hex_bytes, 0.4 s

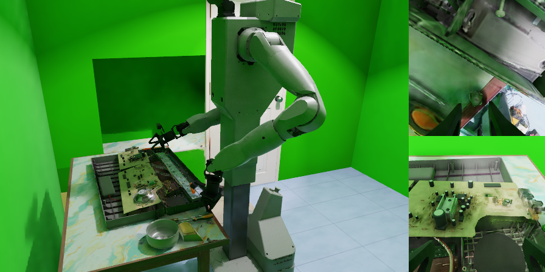R -315 675 1687, -88 38 -29, -32 -1 95, 89. L 25 770 1164, -10 99 4, 52 2 85, 28. Base. Camera 791, 0 34 94, 100 0 0

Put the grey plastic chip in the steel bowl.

80080080080080080002684580686380B80B7FEB2A800800800
